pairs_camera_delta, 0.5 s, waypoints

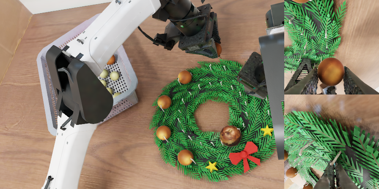R 254 -12 731, -11 32 94, 81 58 -10, 0. L 169 -113 733, 64 43 64, 22 -90 39, 33. Camera 699, -39 -48 -79

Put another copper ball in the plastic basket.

R: position x=+8 y=+13 z=+5 rotation rx=-1.8 ry=+2.1 rz=+0.2 | L: position x=+4 y=+11 z=+13 rotation rx=-2.3 ry=-1.7 rz=+2.1 grip=-6
